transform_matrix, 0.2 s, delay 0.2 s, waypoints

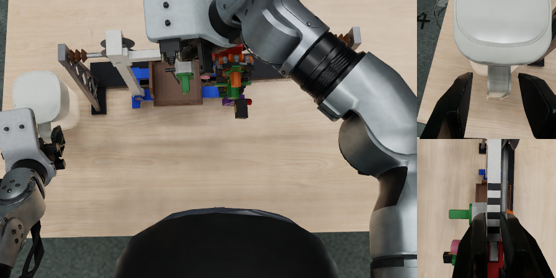R 335 53 237, -3 48 -88, 99 10 2, 11. L 250 284 91, 69 11 -72, 16 -99 0, 42. Camera 109 20 821, 18 0 -98, 2 -100 0
right matrix: -0.096 0.995 -0.033 0.335 0.871 0.100 0.481 0.053 0.482 0.018 -0.876 0.237; gripper: 0.011
left matrix: 0.707 0.157 0.689 0.250 0.112 -0.988 0.111 0.284 0.698 -0.002 -0.716 0.091; gripper: 0.042

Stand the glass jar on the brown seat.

right matrix: -0.079 0.996 -0.048 0.333 0.877 0.092 0.472 0.050 0.474 -0.005 -0.880 0.230; gripper: 0.000
left matrix: 0.699 0.152 0.699 0.254 0.103 -0.988 0.112 0.283 0.708 -0.007 -0.707 0.086; gripper: 0.043
